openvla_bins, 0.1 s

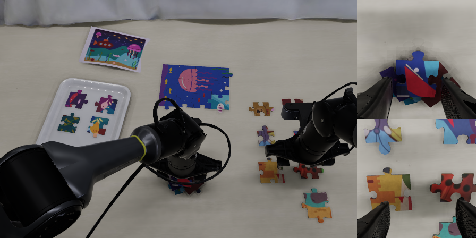R 261 94 738, 1 46 89, 100 -1 -1, 63. L 8 125 754, 1 46 89, 100 7 -5, 52. Camera 754, 0 -47 -88

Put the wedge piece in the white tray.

128 128 128 128 128 128 161 128 129 130 127 128 128 132
